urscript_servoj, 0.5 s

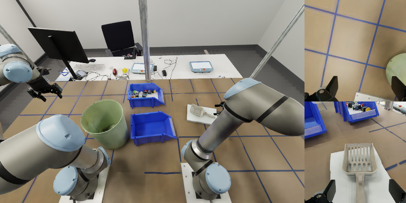R joints 32 -68 107 -89 -46 -142, 486 -553 114, 33 76 -55, 91 -41 -1, 88. L joints -49 -79 -94 -96 90 26, 399 543 379, 0 0 -100, 25 -97 0, 88. Camera -100 -70 917, 65 2 -76, -1 -100 -3
servoj([0.5570, -1.1845, 1.8748, -1.5499, -0.8033, -2.4714]) # right
rq_move(0) # right
servoj([-0.8625, -1.3867, -1.6336, -1.6802, 1.5761, 0.4614]) # left
rq_move(0) # left

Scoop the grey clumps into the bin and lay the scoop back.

halt
